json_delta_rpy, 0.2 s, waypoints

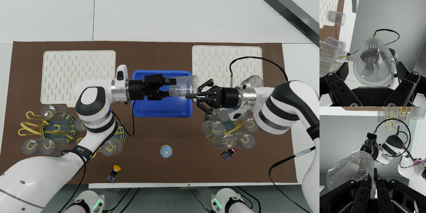R 549 -117 315, 5 100 0, -100 5 -3, 7. L 578 -67 316, 5 -100 0, 25 1 97, 88. Camera 449 -1 856, 12 -2 -99, -1 -100 2

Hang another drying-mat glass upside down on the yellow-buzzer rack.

{"right": {"position": {"x": 3.0, "y": 1.0, "z": -0.1}, "rotation": {"roll": 0.0, "pitch": -0.2, "yaw": 0.2}, "grip": 0.00}, "left": {"position": {"x": 4.3, "y": 0.9, "z": 1.7}, "rotation": {"roll": 0.1, "pitch": -1.5, "yaw": -1.6}}}
